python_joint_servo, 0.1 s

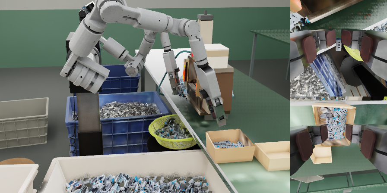R joints 57 64 -63 -83 -40 -56 21, 596 -518 176, 35 8 -93, 0 100 8, 54. L joints -143 -102 132 -99 -31 126 -40, 568 134 75, 23 -16 -96, -42 -90 5, 17. Camera 84 -1769 769, 13 93 -34, 99 -14 0
right.servo_j([0.991, 1.122, -1.100, -1.452, -0.695, -0.978, 0.373])
right.gripper.move(0.054)
left.servo_j([-2.490, -1.780, 2.295, -1.725, -0.541, 2.192, -0.691])
left.gripper.move(0.017)

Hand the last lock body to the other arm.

right.gripper.move(0.052)
left.servo_j([-2.506, -1.782, 2.306, -1.700, -0.555, 2.173, -0.749])
left.gripper.move(0.016)
